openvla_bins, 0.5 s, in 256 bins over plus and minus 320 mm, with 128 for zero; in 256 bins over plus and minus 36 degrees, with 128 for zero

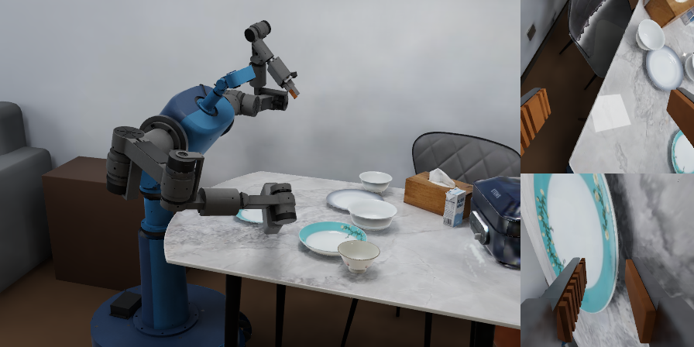R 20 143 1823, -13 34 93, 9 94 -33, 23. L 138 -315 2262, 60 80 0, 5 -3 -100, 68. Base. Head 0 67. Camera 796, 0 -94 -34

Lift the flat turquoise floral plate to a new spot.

128 130 129 128 128 128 83 128 128 128 128 128 128 255 128 128 128 128 128
